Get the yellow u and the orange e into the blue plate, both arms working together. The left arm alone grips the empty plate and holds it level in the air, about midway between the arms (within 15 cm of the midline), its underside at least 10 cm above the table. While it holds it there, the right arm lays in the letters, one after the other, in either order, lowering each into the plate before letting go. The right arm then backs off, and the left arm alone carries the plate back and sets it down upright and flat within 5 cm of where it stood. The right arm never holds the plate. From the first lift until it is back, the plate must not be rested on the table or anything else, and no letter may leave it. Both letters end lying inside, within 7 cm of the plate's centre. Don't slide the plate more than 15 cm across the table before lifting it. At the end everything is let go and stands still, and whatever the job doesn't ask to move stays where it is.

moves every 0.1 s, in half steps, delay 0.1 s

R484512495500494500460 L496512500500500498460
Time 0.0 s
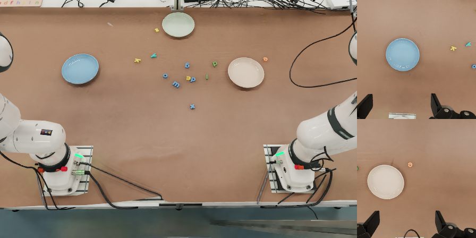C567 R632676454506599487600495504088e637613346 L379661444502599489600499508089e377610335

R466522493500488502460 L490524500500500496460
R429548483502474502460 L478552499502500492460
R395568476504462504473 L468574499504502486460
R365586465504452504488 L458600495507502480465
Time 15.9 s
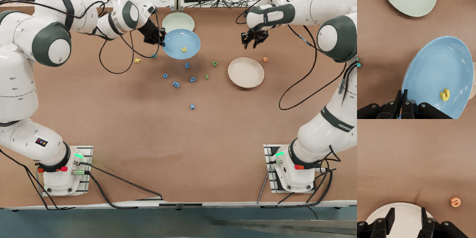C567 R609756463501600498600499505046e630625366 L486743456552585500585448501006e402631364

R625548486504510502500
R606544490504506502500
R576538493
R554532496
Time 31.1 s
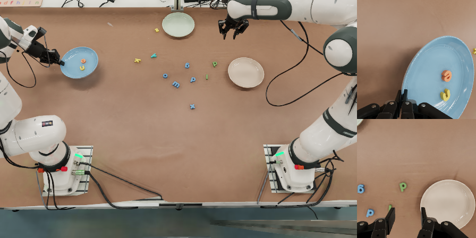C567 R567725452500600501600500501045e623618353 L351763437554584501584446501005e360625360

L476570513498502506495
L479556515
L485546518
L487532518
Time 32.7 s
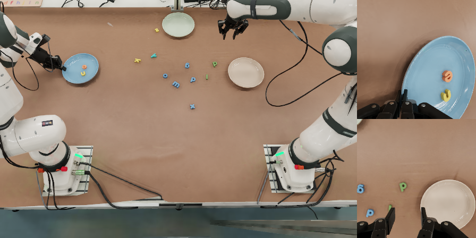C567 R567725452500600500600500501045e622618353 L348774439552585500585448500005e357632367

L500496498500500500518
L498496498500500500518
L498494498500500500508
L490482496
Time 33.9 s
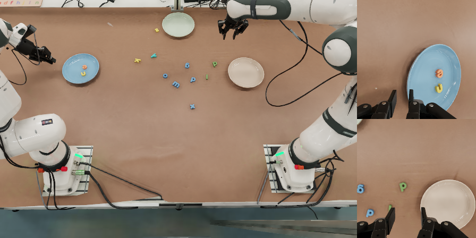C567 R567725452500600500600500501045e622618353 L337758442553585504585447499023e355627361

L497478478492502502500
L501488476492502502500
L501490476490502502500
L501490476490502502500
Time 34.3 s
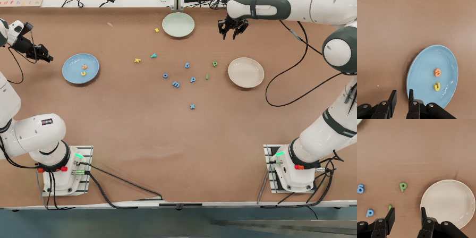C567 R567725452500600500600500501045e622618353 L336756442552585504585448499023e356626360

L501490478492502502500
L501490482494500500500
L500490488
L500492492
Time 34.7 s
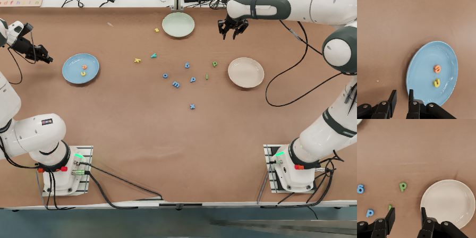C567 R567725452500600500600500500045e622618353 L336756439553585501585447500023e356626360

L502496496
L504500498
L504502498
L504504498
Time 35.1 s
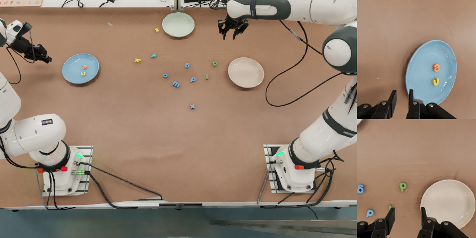C567 R567725452500600500600500500045e622618353 L336755439553585501585447500023e356626359

L502504498
L500504498
L500504498
hold
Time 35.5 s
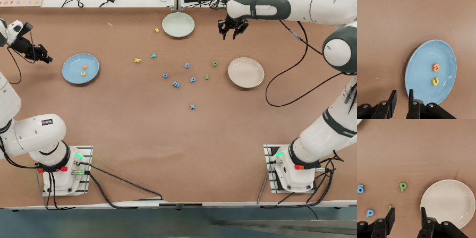C567 R567725452500600500600500500045e622618353 L337755439553585500585447501023e356626359

hold
hold
hold
hold
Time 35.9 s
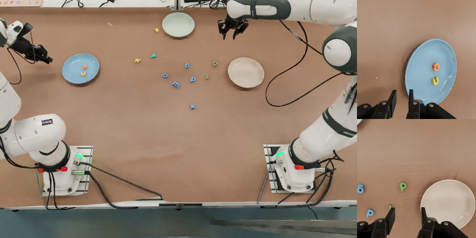C567 R567725452500600500600500500045e622618353 L337755439553585500585447501023e356626359

hold
hold
hold
hold
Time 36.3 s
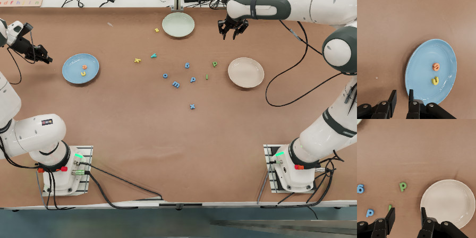C567 R567725452500600500600500500045e622618353 L337755439553585500585447501023e356626359

hold
hold
hold
hold
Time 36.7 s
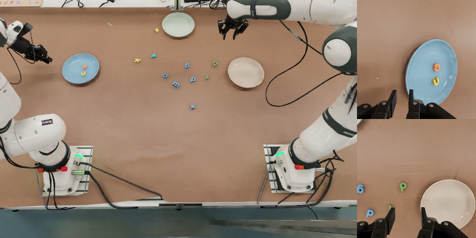C567 R567725452500600500600500500045e622618353 L336755439552585500585448501023e356626359

hold
hold
hold
hold
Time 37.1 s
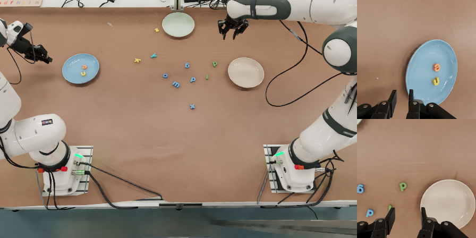C567 R567725452500600500600500500045e622618353 L336755439552585500585448501023e356626359

done
